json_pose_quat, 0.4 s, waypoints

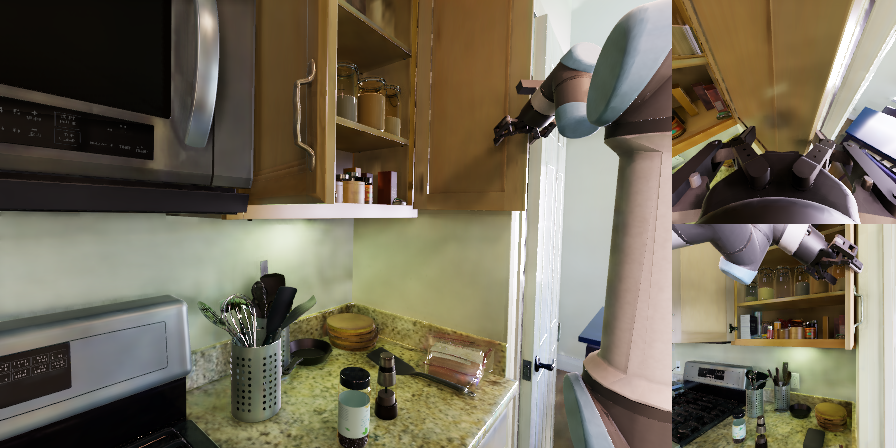R 420 -470 700, 64 -64 -43, -70 -71 0, 85. Camera 135 583 494, 68 -73 -4, -73 -68 2
{"arm": {"position": [0.420, -0.470, 0.700], "rotation": [0.204, 0.781, -0.321, 0.495], "gripper": 0.085}}

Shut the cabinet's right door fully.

{"arm": {"position": [0.423, -0.432, 0.698], "rotation": [0.196, 0.783, -0.314, 0.499]}}
